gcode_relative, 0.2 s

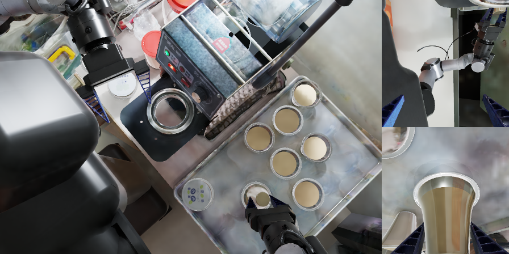R 302 -380 79, 23 34 -91, -82 57 1, 56. L 179 16 314, -26 -93 -25, 96 -27 -1, 102. Camera 191 -191 951, 11 13 -99, 76 -65 0

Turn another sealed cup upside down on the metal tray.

T1 G91 G1 X0.9 Y0.3 Z0.8 A0.0 B0.0 C0.0 S53.3
T2 G91 G1 X0.0 Y0.0 Z0.0 A0.0 B0.0 C0.0 S103.4
